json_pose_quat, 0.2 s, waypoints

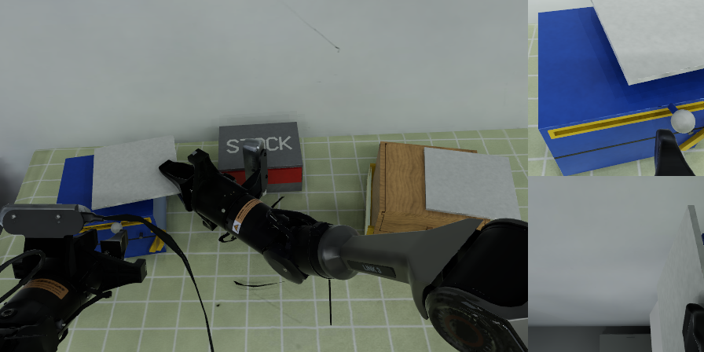R 461 189 115, 63 78 -1, -1 0 -100, 4. L 342 255 119, 87 -6 -50, -7 -100 0, 33. Camera 24 42 581, 67 2 -74, -1 -100 -4
{"right": {"position": [0.461, 0.189, 0.115], "rotation": [0.667, -0.668, 0.239, -0.230], "gripper": 0.004}, "left": {"position": [0.342, 0.255, 0.119], "rotation": [0.019, 0.864, -0.030, 0.502], "gripper": 0.033}}

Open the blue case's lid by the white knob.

{"right": {"position": [0.455, 0.160, 0.133], "rotation": [0.663, -0.667, 0.257, -0.223], "gripper": 0.000}, "left": {"position": [0.357, 0.255, 0.111], "gripper": 0.032}}
